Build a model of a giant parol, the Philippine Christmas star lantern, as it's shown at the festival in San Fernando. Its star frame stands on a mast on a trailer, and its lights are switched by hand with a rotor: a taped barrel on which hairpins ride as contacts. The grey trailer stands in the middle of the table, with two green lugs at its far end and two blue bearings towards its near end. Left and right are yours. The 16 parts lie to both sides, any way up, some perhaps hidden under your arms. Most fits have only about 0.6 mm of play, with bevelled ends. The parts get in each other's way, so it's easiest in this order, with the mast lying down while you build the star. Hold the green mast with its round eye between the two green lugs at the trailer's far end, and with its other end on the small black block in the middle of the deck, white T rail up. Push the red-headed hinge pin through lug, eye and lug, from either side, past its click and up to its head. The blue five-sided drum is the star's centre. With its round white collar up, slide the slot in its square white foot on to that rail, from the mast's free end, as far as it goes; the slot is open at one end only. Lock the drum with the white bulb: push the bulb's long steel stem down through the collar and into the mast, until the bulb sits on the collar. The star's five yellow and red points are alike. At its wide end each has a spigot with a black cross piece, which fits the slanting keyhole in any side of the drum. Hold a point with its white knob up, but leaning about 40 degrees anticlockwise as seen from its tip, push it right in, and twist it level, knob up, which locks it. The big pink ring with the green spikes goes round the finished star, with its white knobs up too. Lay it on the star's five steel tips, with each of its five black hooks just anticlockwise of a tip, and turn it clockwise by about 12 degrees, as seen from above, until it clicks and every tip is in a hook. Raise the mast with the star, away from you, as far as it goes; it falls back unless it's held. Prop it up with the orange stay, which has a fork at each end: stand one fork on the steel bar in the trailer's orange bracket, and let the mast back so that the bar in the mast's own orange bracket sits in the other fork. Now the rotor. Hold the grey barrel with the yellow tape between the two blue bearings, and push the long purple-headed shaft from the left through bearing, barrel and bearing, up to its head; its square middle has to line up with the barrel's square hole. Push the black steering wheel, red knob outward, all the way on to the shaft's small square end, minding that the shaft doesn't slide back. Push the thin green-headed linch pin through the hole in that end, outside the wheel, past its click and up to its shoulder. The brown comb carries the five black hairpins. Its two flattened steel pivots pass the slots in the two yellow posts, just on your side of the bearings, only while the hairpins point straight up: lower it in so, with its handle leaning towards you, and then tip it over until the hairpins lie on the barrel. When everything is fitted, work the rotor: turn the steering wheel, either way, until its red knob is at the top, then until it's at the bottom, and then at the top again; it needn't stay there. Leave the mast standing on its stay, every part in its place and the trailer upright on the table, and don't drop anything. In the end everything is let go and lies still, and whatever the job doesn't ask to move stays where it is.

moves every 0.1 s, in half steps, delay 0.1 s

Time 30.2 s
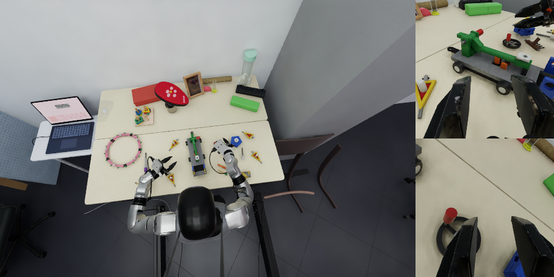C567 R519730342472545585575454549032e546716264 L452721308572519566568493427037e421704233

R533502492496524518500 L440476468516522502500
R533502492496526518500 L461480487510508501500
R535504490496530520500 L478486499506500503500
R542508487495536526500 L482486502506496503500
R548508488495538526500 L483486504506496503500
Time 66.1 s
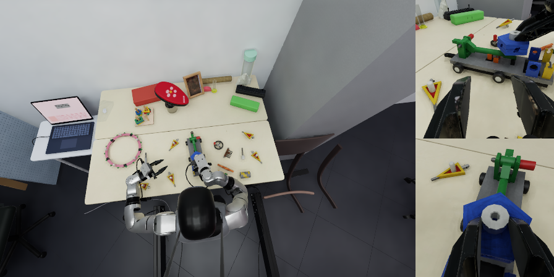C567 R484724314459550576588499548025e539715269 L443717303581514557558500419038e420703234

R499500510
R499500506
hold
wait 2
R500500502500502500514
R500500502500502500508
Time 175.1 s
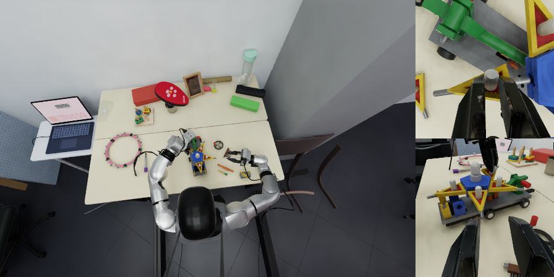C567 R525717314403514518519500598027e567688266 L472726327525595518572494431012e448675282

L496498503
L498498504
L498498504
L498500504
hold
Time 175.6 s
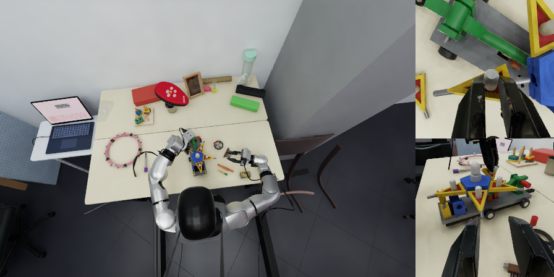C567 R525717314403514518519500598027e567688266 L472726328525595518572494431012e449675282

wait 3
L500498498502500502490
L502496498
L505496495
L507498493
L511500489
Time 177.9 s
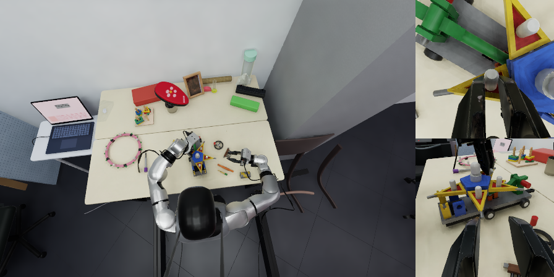C567 R525717314403514518519500598027e567688266 L476726324522596520572498431012e447675282

L502500498
L502500498
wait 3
L500500498513502492490
L498498498527502481490
L501494496536504474490
L504492497537504474490
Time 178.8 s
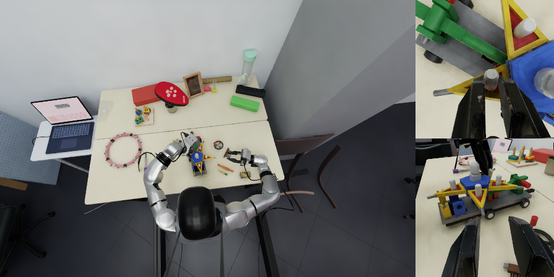C567 R525717314403514518519500598027e567688266 L476726323530591527572497431012e441679279

L504494497537504474490
L504494497537504474490
L502494496538504473490
L502494496538504473490
L504494497538504473490
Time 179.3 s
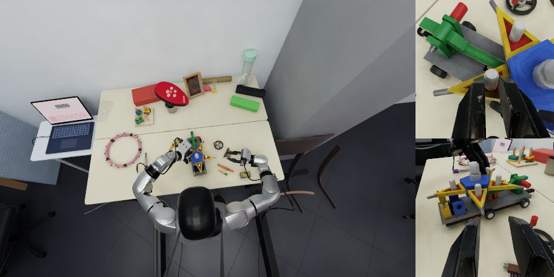C567 R525717314403514518519500598027e567688266 L475725323549572550571501430012e428689268

L502496496537504474490
L502496498524504485490
L502496500513502494490
hold
hold
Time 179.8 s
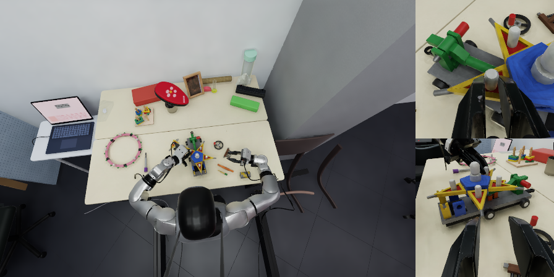C567 R525717314403514518519500598027e567688266 L475725322558555560570504429012e423694259

hold
hold
hold
hold
hold
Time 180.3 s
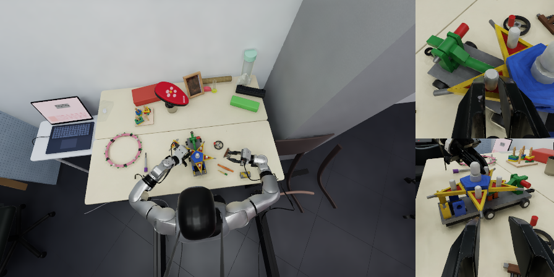C567 R525717314403514518519500598027e567688266 L475724322558554561570504429012e423694259

L500502500500500500514
L500502500500500500508
hold
hold
hold
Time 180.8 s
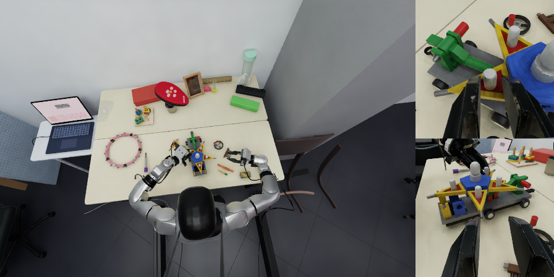C567 R525717314403514518519500598027e567688266 L475725322558554561570504429019e423694259

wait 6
L500486500
L500472500
L492456501500498500500
L481448506500492498500
L458476511496484498514
L439506517495478495514
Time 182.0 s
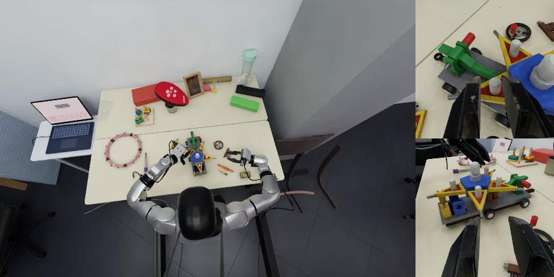C567 R525717314403514518519500598027e567688266 L473718323557554562572505430022e422692259

L435520520496476498508
L435526522498476498513
L434530526500478498512
L434534526502480498506
L434536528504480499500
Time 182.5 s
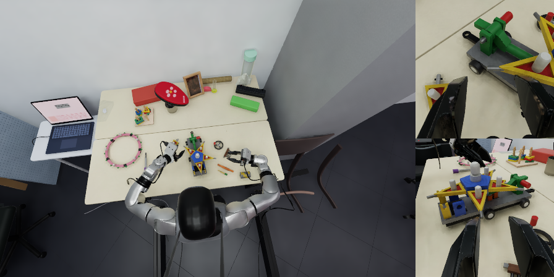C567 R525717314403514518519500598027e567688266 L460724327547555569582501443044e420693256

L442538527502482498500
L446538525502484500500
L462528517502490500500
L470526514502492500500
L476522515502492498500
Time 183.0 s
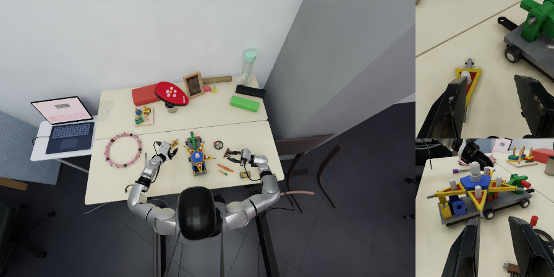C567 R525717314403514518519500598027e567688266 L449732332539553576589501454044e422697255

L478522515502492498500
L480520512502494500500
L483518510
L485516508500496500500
L487514508
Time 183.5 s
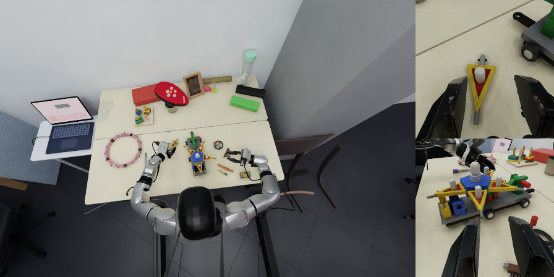C567 R525717314403514518519500598027e567688266 L446736335537551578590500457044e424699257

L491508509502496500500
L489508509
L493504507
L496502503
hold
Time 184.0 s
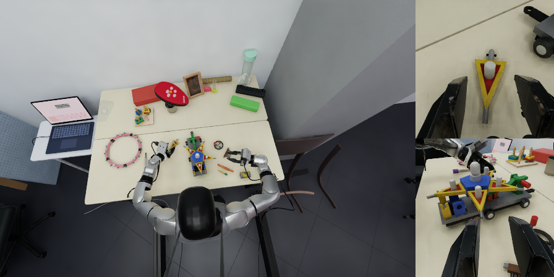C567 R525717314403514518519500598027e567688266 L444739336535551579591500460044e425700258

L502496502
L502496502
L502496502
hold
hold
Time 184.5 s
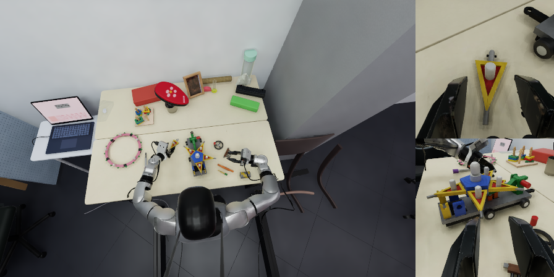C567 R525717314403514518519500598027e567688266 L444739337535551579591500459044e425700258

hold
L503510508
L506518517
L504520517
L500520514
L502516512
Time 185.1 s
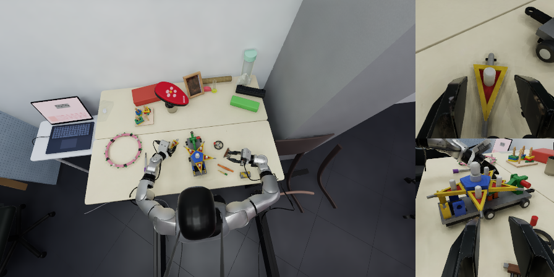C567 R525717314403514518519500598027e567688266 L445741339535550579591500459044e428701260

L502514512502500500500
L501510508
L501510510
L505508511
L506510513
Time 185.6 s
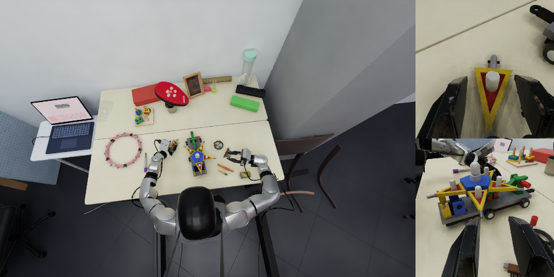C567 R525717314403514518519500598027e567688266 L446743342535549579591500459044e431703263

L503508508
L499506504
L500504500
L504504499
L504502499
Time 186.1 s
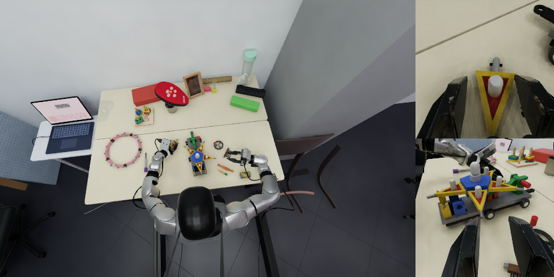C567 R525717314403514518519500598027e567688266 L446744343535550579591500460044e432703265

L504502499500502502460
L504502499500502502460
L502502500500500500471
L500500500500500500490
L500500500500500500490
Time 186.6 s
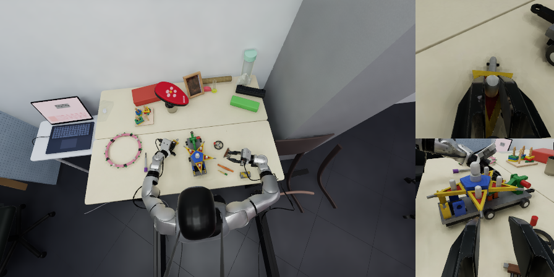C567 R525717314403514518519500598027e567688266 L447744343536550579591501459012e432703265

L498500500500500500490
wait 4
L500484500
L500466500
L507442489495502495490
L515424480489502491490
L529406461482506482490
L543400445479512475490
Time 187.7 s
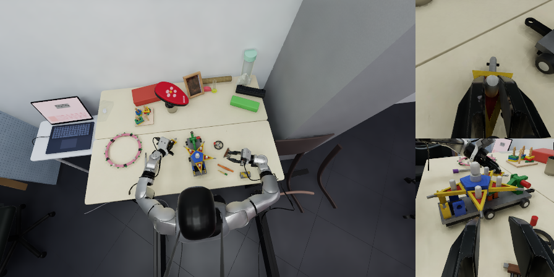C567 R525717314403514518519500598027e567688266 L447732340537554576591497458012e426697262

L553406434476516469490
L561412433476520467490
L559430433476522465490
L553444432476522467490
L549466432476522469490
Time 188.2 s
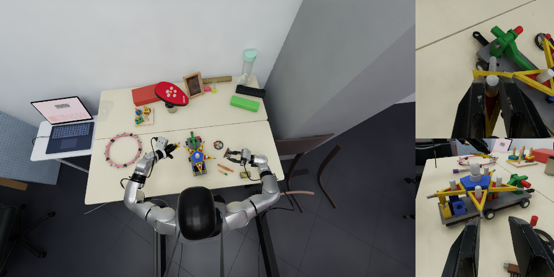C567 R525717314403514518519500598027e567688266 L455717327555556562583473451012e420688257

L545480431475524471490
L541500431475524473490
L534516436475522477490
L524516453482516484490e501518492
L518522468488512486490e502522496
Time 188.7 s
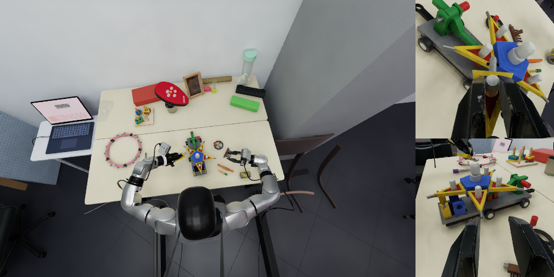C567 R525717314403514518519500598027e567688266 L464716313574554541567450445012e419687255

L515524478491510491490
L510520485495508491490
L510520487495506493490
L507520489495504493490
L507516491497502494490
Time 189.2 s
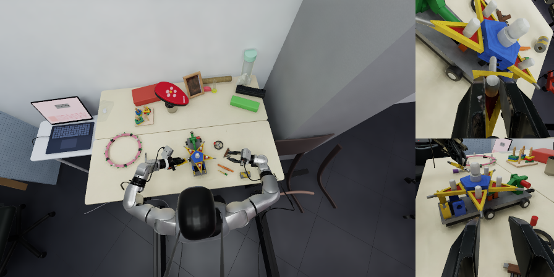C567 R525717314403514518519500598027e567688266 L467722308579552531560443444012e419691254

L505514491497502494490
L505512491497502496490
L507512491499504496490
L505512493
L504506497
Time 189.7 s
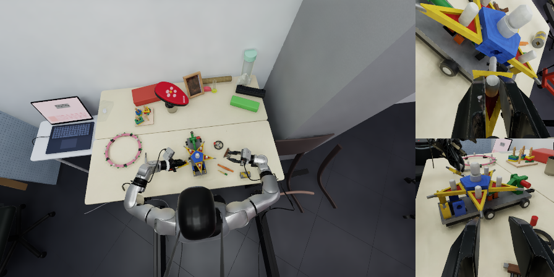C567 R525717314403514518519500598027e567688266 L468725306581551528557441444012e420692254

hold
hold
hold
hold
hold
hold
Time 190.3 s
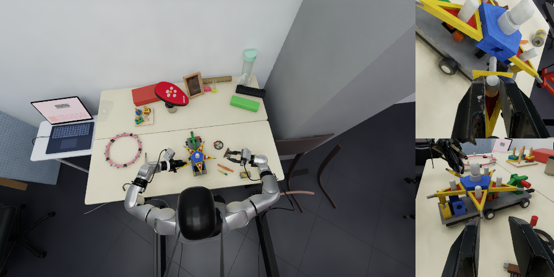C567 R525717314403514518519500598027e567688266 L469726306581551528557440444012e420693254

hold
hold
hold
hold
L506498501498502498490
L510498501497502496490
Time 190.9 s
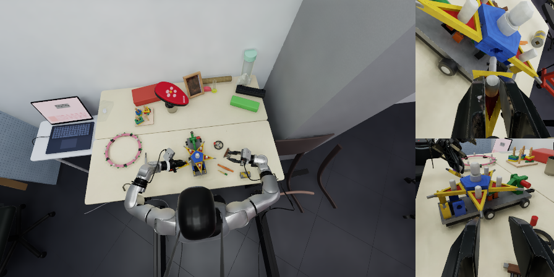C567 R525717314403514518519500598027e567688266 L469725306582550528556440443012e420693254

L508498503
hold
hold
hold
hold
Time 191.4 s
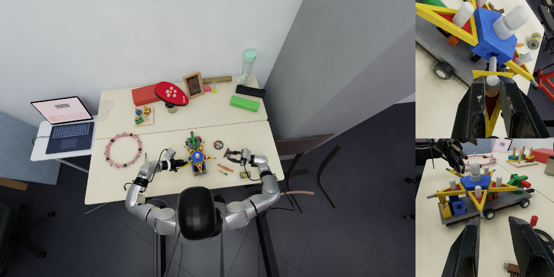C567 R525717314403514518519500598027e567688266 L470725306583549527555438444012e420694255

hold
L502502500
L504502502
L505500505
L507500507
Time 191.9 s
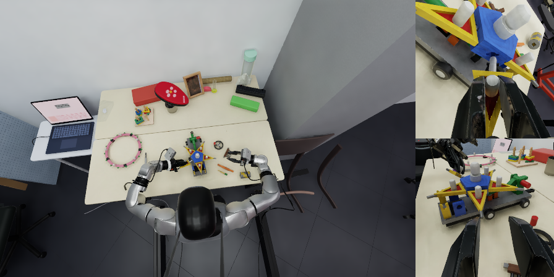C567 R525717314403514518519500598027e567688266 L471725306583549527555438444012e421694255

L509502507
L511504507
L511502509
L509500507
L509500507
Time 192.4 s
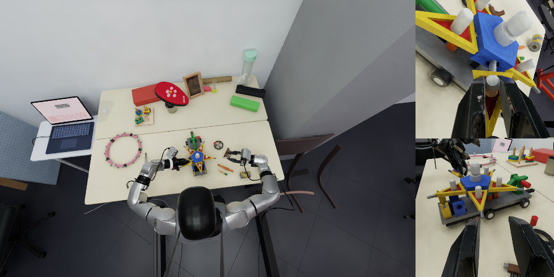C567 R525717314403514518519500598027e567688266 L473725308583549526555438444012e422695257

L511502507
L509502507
L507500505
L507500505
L509500505
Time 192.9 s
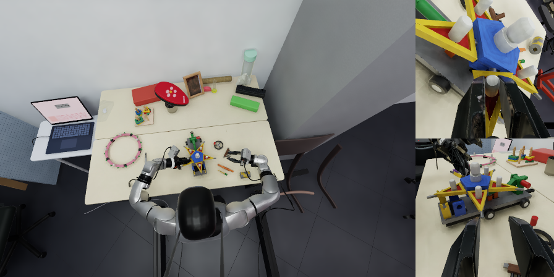C567 R525717314403514518519500598027e567688266 L475726309583549527555438444012e423695259

L507500505
L505500505
L506500503
L500500500
L500500500500500500490
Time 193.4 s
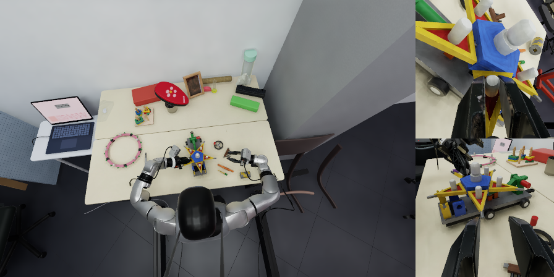C567 R525717314403514518519500598027e567688266 L476726310583550526555437445012e423695259

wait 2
L500498500515500510490
L502496498528502518490
L502496496537502523490
L502498498541502525490
L504498499541502525490
L504498499541502527490
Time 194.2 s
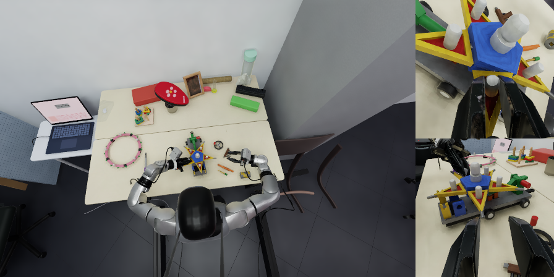C567 R525717314403514518519500598027e567688266 L476725309576554536562458433012e421695255

L504498499541502527490
L504498497541504525490
L504498499541504525490
L504500499543504526490
L502500498528502518490
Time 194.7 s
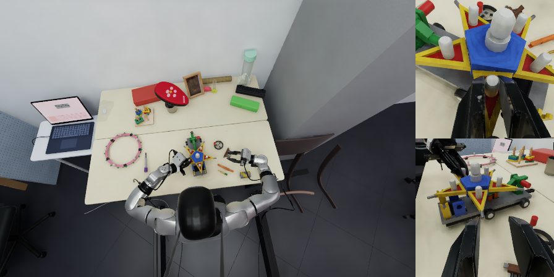C567 R525717314403514518519500598027e567688266 L476725309566555551565492425012e420695251

L504498499515502508490
hold
hold
hold
L502500500502500500514
L502500500502500500508
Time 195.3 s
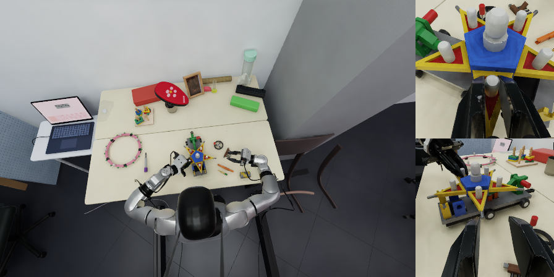C567 R525717314403514518519500598027e567688266 L476725309563554555565501424013e419696250

L502500500502500500505
hold
hold
hold
hold
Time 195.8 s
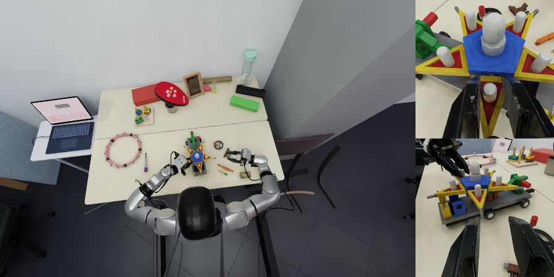C567 R525717314403514518519500598027e567688266 L477725309563554556565502424020e419696250

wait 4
L489492491
L478482481
L456474478502492496500
L444470481505486493500
L432482495509478493500
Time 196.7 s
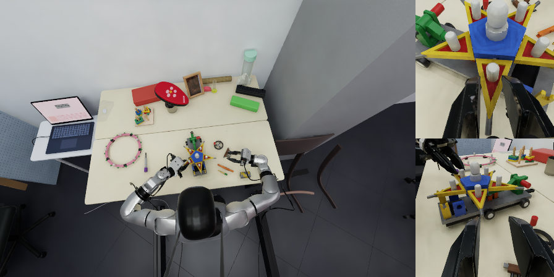C567 R525717314403514518519500598027e567688266 L470724306560555558568503426020e417692245

L428486511511474491500
L435492518511474491500
L427496519511472495500
L423500519513470496500
L421502518510470497500
